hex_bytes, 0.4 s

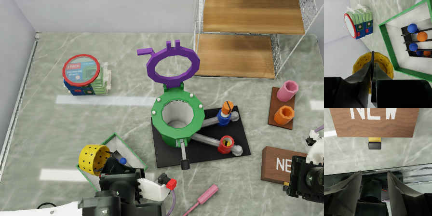R 345 762 110, 5 97 23, 98 0 -20, 44. L -142 672 167, -1 56 83, 6 82 -56, 5. Camera 869, -3 90 43, 100 3 0

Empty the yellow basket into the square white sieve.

8008008008008008007A08E78226A46C69F053FFFF
